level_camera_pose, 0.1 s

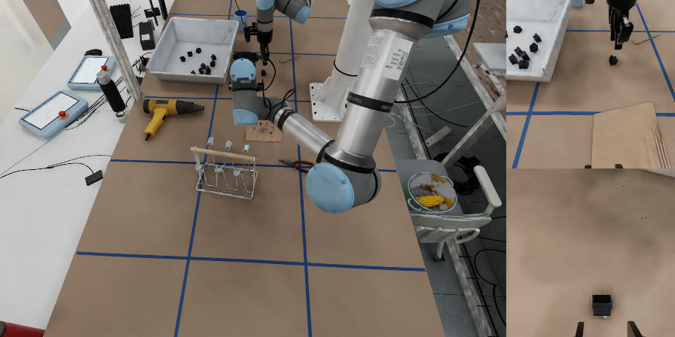R 57 914 1312, 1 100 1, -13 0 99, 44. L -23 778 925, 2 77 64, 100 0 -4, 24. Camera 1000, 0 82 57, 100 0 0
R514728578501600501487500599044 L494695481502577564600500496024

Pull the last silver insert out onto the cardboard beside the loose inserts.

R514730578501600501487499599044 L494695481502577564600500496023
